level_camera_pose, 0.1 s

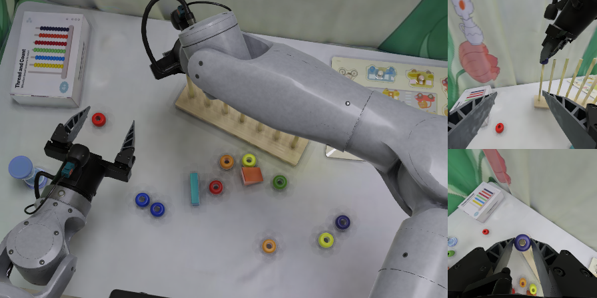R -67 871 426, -23 87 44, 89 1 45, 27. L -192 893 312, 29 26 92, 95 3 -30, 78. Camera 1092, 0 96 28, 100 0 0
R483718356477587544589501545027 L452723328529526592595503470078

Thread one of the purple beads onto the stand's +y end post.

R483718356477587544589500545038
